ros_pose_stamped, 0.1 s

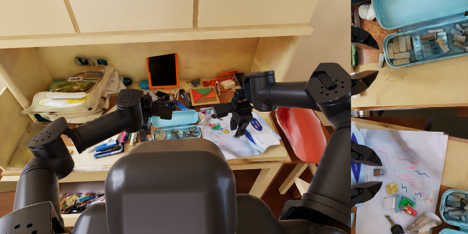R 531 -287 41, 1 0 -100, 98 22 1, 33. L 531 116 30, 1 0 -100, -99 13 -1, 45. Camera -65 -8 803, 68 -1 -74, -4 -100 -3
right_pose: {position: {x: 0.5305, y: -0.2869, z: 0.0413}, orientation: {x: 0.625, y: 0.781, z: 0.004, w: 0.003}}
right_gripper: {position: 0.0328}
left_pose: {position: {x: 0.5310, y: 0.1162, z: 0.0302}, orientation: {x: -0.658, y: 0.753, z: -0.003, w: 0.003}}
left_gripper: {position: 0.0450}

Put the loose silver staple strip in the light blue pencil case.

right_pose: {position: {x: 0.5279, y: -0.2937, z: 0.0199}, orientation: {x: 0.603, y: 0.798, z: 0.001, w: -0.002}}
right_gripper: {position: 0.0321}
left_pose: {position: {x: 0.5302, y: 0.1170, z: 0.0128}, orientation: {x: -0.654, y: 0.757, z: -0.002, w: 0.002}}
left_gripper: {position: 0.0437}
